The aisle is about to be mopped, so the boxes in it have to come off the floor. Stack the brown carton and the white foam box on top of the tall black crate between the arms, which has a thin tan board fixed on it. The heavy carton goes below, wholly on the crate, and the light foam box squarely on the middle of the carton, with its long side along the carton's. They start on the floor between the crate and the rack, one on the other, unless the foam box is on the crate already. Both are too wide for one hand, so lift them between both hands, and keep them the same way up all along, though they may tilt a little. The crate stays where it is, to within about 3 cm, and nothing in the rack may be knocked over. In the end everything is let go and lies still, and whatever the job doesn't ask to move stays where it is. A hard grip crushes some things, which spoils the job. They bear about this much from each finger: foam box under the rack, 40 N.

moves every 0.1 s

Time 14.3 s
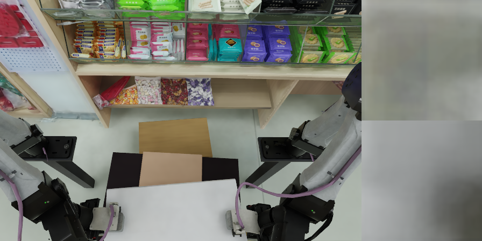C563 R544689260457589485497516599000 L452691264542590489501487401000

R471481502498508514500 L537471486495495484500
R471481502499508514500 L537471486494495484500
R471481502499508514500 L537471486494495484500
R471488498499510514500 L538478488495497483500
R472496495498512514500 L539485490495499483500
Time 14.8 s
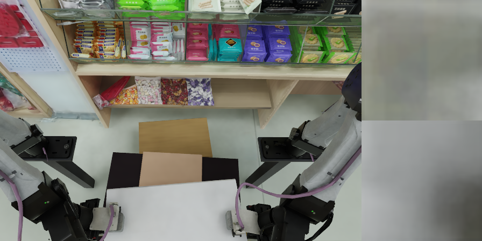C563 R544690260458589486498515599000 L452691264542590489501487401000

R472504492498513514500 L541492492495501483500
R472508490497515514500 L541497494494503483500
R471507488496516515500 L540500495494504484500
R470506485495516515500 L539500492493505484500
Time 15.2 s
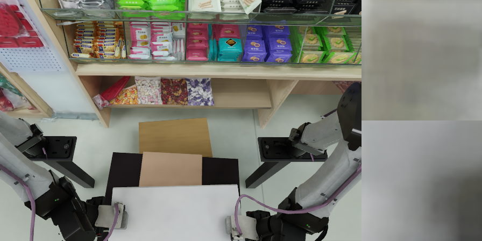C563 R545698258457590491504512599000 L453698267542590489497490401000

R470503488495514515500 L538496487492504484500
R470500492495512515500 L538492484492503484500
R478497498497509513500 L530489483492502486500
R484496502498508511500 L524487483492501488500
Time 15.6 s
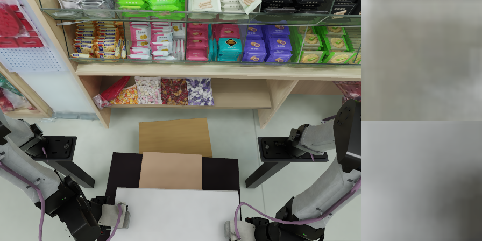C563 R545702254456589490508515599000 L453704268542590488492490401000

R492496505500506509500 L515488486493501490500
R497498508501505507500 L508491488494501493500
R501500511503504505500 L502493490496501495500
R504503512503503503500 L499495493497501497500
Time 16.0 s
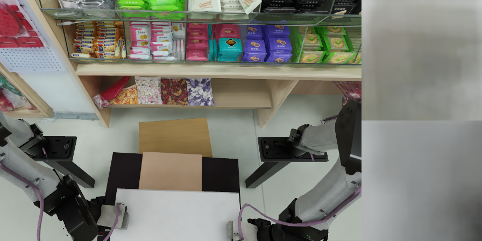C563 R545702253452587490510516598000 L453703266544588485491487401000

R506504513504502501500 L497496495498500498500
R506505513504501500500 L498497499
R508506513504500499500 L497498501500499500500
R509507514504500498500 L496498502500500500500
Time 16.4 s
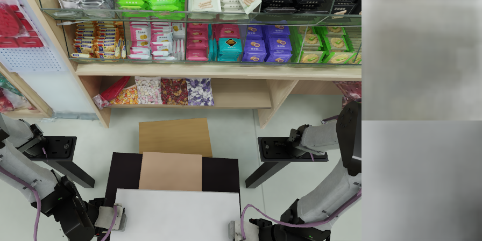C563 R546702254451587491510516598000 L451704266544588484490487401000

R511507514505500497500 L494499502501500501500
R511507514504500497500 L493499502
R512507514505500497500 L494498501501500501500
R510507514504500497500 L496498503
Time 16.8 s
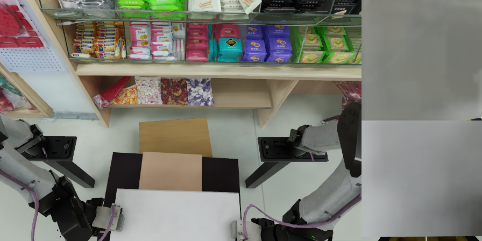C563 R548702254452587491510516598000 L449705266543589484490487401000

R508506513504500497500 L498497503
R506506514504500497500 L499496502
R505505513504500497500 L500496502
R505505513504500497500 L500496502
R505505513504500497500 L500496502
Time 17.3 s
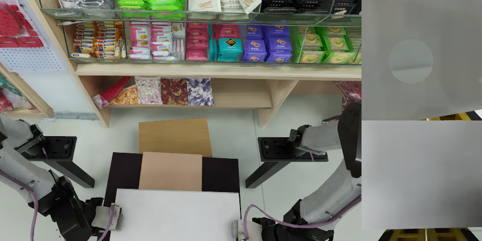C563 R548703255453588492510514598000 L449705266542589484490487401000

R505504511503500498500 L501496501
R504503507 L500498502
R502500502
hold
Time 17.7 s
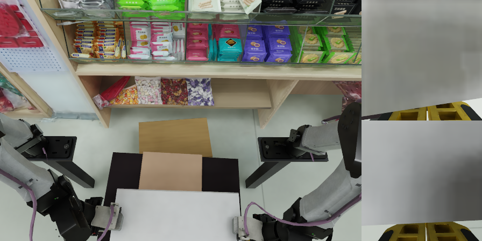C563 R550704258454589495510511599000 L449704267542589485490488401000

R499498498
R499498498
R499498498
R499498498
R499499498
